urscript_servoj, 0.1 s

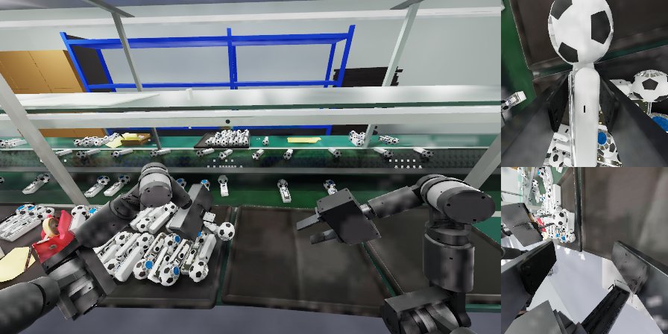R joints 146 -93 79 103 60 -115 -113, 461 -169 226, 17 74 -65, -7 -65 -75, 65. L joints -140 -89 141 -96 -40 101 43, 554 150 148, 24 -29 -93, -92 24 -31, 30. Torso joints 502. Base. Camera 138 -2 637, 87 0 -49, -1 -100 -2
servoj([2.5420, -1.6234, 1.3807, 1.8024, 1.0396, -2.0048, -1.9783]) # right
rq_move(63) # right
servoj([-2.4424, -1.5453, 2.4535, -1.6749, -0.6898, 1.7660, 0.7468]) # left
rq_move(167) # left
set_torso([0.502])
set_base([0.000, 0.000, 0.0000])

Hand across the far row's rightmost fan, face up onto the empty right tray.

servoj([2.5419, -1.6220, 1.3795, 1.8024, 1.0408, -2.0033, -1.9778]) # right
rq_move(64) # right
servoj([-2.4313, -1.5189, 2.4683, -1.7371, -0.7616, 1.7267, 0.9536]) # left
rq_move(255) # left
set_base([0.000, 0.000, 0.0001])
